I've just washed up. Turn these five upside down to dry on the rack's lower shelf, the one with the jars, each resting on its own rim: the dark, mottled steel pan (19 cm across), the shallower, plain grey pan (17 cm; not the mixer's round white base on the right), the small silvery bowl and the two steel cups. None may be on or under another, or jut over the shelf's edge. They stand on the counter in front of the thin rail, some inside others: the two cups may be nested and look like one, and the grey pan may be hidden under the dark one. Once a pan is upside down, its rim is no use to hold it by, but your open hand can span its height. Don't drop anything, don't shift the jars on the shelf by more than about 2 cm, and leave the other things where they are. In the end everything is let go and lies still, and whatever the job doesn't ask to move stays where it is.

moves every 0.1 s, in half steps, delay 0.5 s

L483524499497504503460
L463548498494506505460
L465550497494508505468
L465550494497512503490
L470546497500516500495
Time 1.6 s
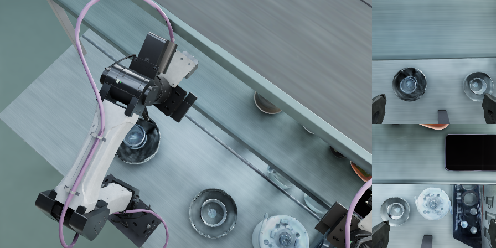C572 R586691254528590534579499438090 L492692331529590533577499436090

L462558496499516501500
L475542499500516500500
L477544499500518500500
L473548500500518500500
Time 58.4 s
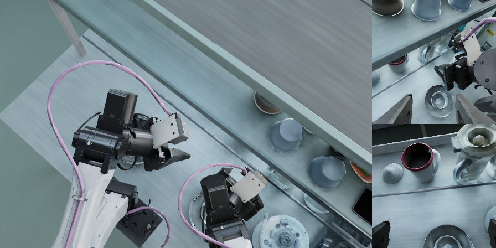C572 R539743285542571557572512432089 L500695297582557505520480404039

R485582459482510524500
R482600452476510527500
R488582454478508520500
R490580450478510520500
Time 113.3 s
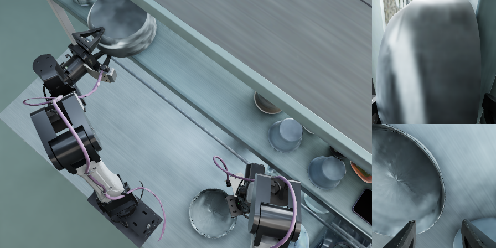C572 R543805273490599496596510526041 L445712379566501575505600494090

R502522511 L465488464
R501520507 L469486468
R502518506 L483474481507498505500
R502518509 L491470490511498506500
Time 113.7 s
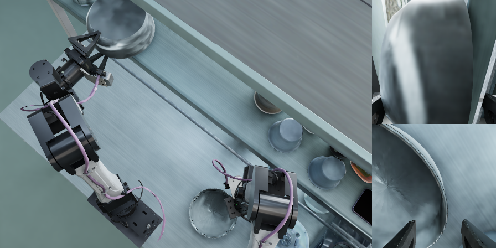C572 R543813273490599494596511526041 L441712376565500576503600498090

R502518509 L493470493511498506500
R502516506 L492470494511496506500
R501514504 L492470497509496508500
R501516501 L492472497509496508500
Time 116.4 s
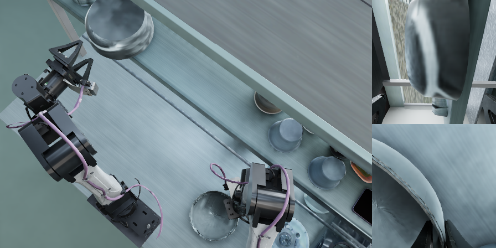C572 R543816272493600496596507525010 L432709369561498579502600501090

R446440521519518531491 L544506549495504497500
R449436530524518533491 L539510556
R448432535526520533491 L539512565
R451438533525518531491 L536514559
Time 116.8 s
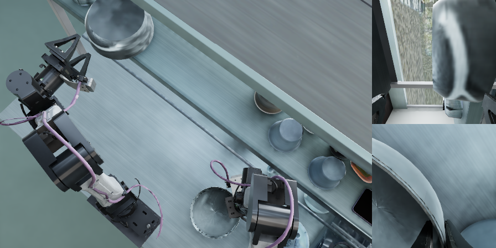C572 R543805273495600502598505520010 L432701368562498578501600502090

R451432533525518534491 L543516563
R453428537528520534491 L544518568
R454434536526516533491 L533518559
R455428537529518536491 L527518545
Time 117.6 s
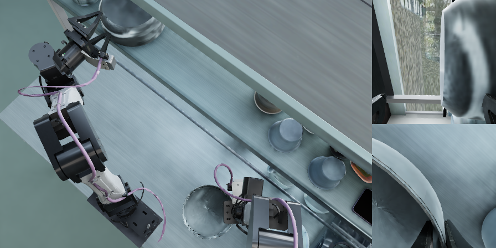C572 R536793270485598514599515502010 L447698384564498577502600502090

R465406548537522539491 L468510464
R466416546535516536491 L464510454
R466412546536516538491 L494504439489508494500
R468404545537518539491 L538496434482516486500
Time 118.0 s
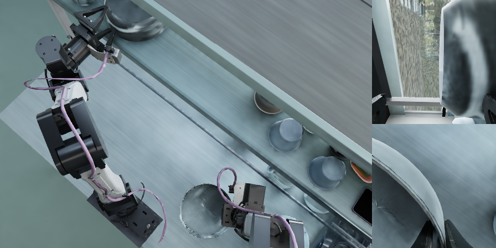C572 R534786269480596522597521493010 L449699387563498577502600501090

R469398544540520539491 L571494432473522479500
R469394546542518541491 L586498434466524474500
R470408548538512536491 L572506452469522477500
R470408548538512536491 L571516450463520474500
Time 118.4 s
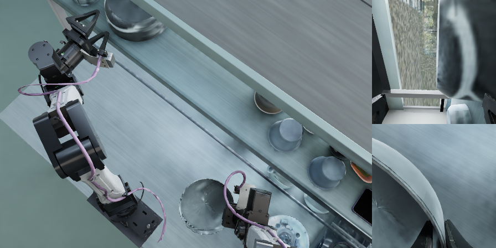C572 R533778270477592533594529484010 L443700383561499580503600499090

R472404547539512535491 L571520447459520472500
R473408545539508532491 L564520451465518475500
R474400550542508532491 L568512447465520475500
R476394551545510532491 L570514443460520474500
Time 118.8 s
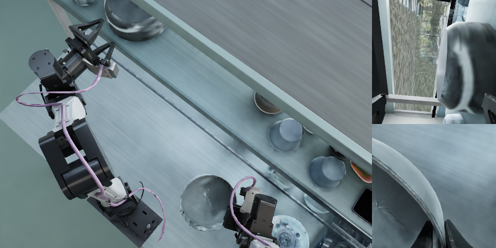C572 R533770270475586544589538475010 L450696374565500576510599491090

R476400548544506531491 L561516448463518477500
R477394550546506531491 L564512443462518475500
R479392551548506533491 L566512439459520475500
R477396550545504530491 L558516445463518477500
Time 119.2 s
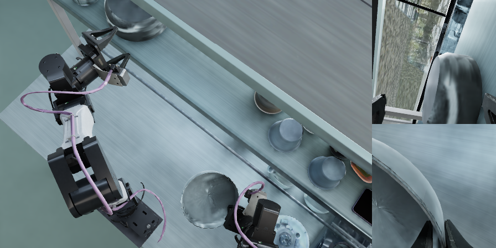C572 R533764270474582552583546468010 L460696366571503571520595475090

R479388551548504530491 L562512440460520476500
R480382553551506530491 L565512437457520476500
R482388549548504527491 L557512444462518478500
R482384549551504527491 L560508438460520479500
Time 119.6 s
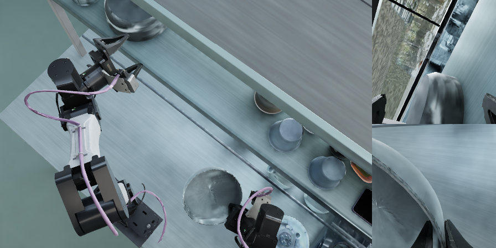C572 R533759271475577559577553465010 L468696360575505566527589463090

R484378549552504526491 L560510435456520478500
R486384547550502523491 L554512444460518479500
R489374550553502523491 L555512438459518481500
R491370550555502523491 L556512437454518479500
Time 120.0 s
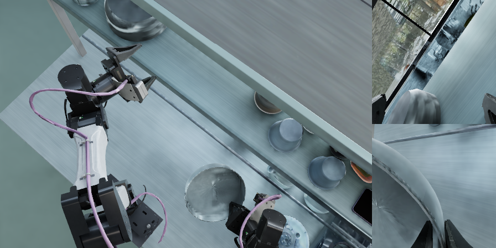C572 R533754271475570566569561461010 L477695352580507560532579448090

R490374549553500520491 L551512443460518482500
R492366548557502519491 L552510441458518483500
R494360548558504520491 L550512439454516485500
R496364547557502516491 L543514446458514486500
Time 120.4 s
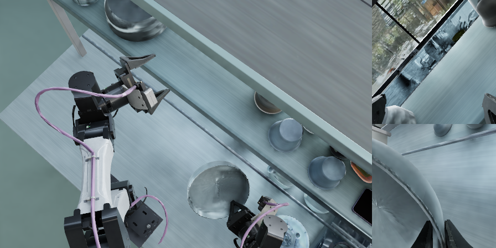C572 R533749272476564573561568459010 L485693343585508552534568435090

R501358550559504515491 L543512440457514488500
R504352550560506513491 L545514439453516486500
R503358548559502509491 L535516452461514489500
R503360548559498503491 L522516467469508493500
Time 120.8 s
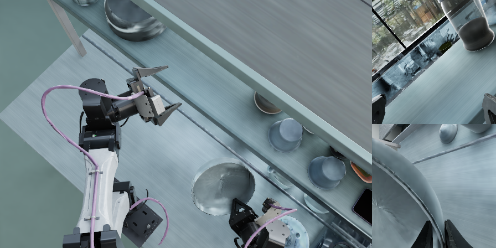C572 R534745273477559578551575458010 L493692334590508543532554423090

R511354549561502502491 L525514462465510494500
R509358546559500501491 L522514467472508496500
R504360547560496495491 L516516475477508499500
R500362545559492491491 L505514490486502499500
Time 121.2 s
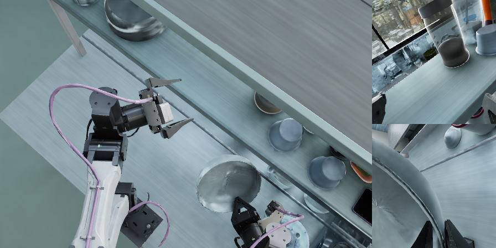C572 R535741273480554582540581457010 L500691324594508534528539412090

R507350547561498494491 L519512470478508496500
R509352546561498494491 L519510473480508496500
R507352547561498491491 L515512478483508499500
R506356546562494488491 L505510490490504501500
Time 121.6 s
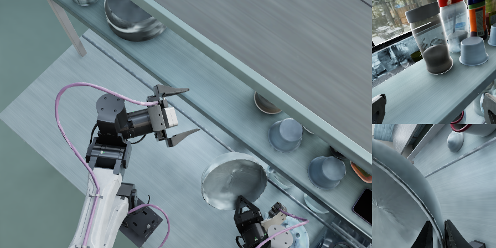C572 R537739274482551584532584456010 L504691319595509529526527407090

R503358546560494486491 L504510496493502501500
R503360543559492485491 L503508497
R503360543559492485491 L503506497
R503364543558492484491 L505506493494504500500
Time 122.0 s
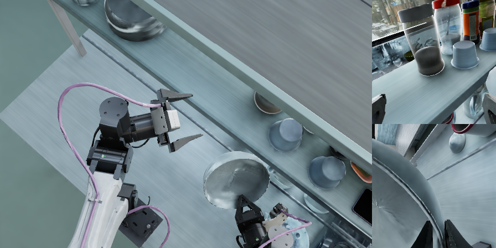C572 R537738274483550585528585456010 L506691316596509526524520405090

R514362543556502490491 L519502467483510496500
R527366540551512497491 L530498441471516494500
R528390531544514498491 L527498446473514494500
R535402525537518502491 L523492442468514494500
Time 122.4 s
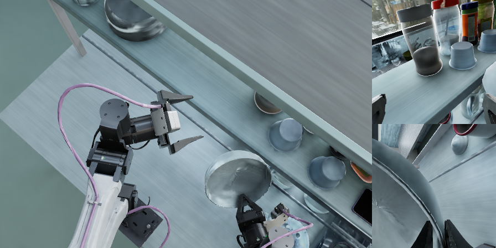C572 R538736275483547586527587458010 L506691315596509526524518405090

R540412524534522505491 L523492442462514494500
R538418522531520502491 L520498453465510494500
R537416521534520499491 L517492453468510494500
R536418519533520498491 L514494461469508495500
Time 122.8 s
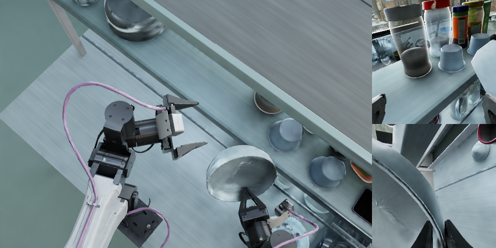C572 R538725278484535592526592470010 L509691310598509519518510402090

R536420519533520495491 L514494461472508496500
R536420516532518493491 L512494465478508496500
R533422516530516489491 L507496481485502498500
R530424516530514489491 L504498486486500499500
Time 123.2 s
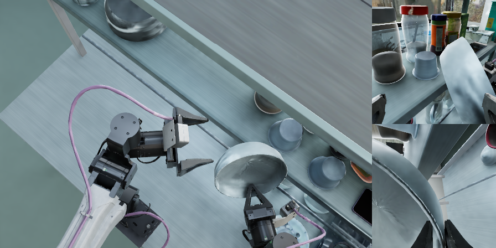C572 R541720280488529595516595473010 L513689299599508508508494401090

R526424514532514488491 L504500486489502499500
R526426514532512488491 L504498483490502498500
R528426513532514488491 L504498483490504498500
R526426511531512486491 L504498483490504498500
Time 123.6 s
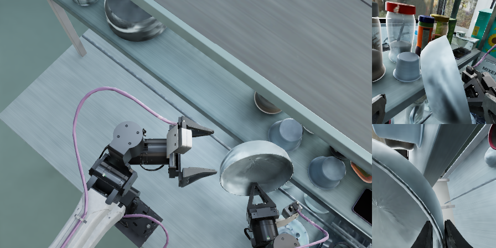C572 R543718280491528596511596473010 L515688293600506502503483402090

R526428511529514488491 L504498483490504498500
R526430511531512486491 L504500486493502498500
R525430513529512485491 L500500492
R522432513529510485491
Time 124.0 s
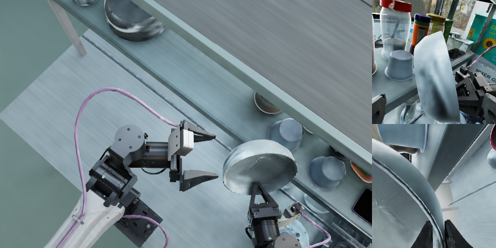C572 R544717280492526596508596475010 L516687291600506500501476403090

R522434513528510483491
R522434513528510483491
R522434513528510483491
R521436511526508485491
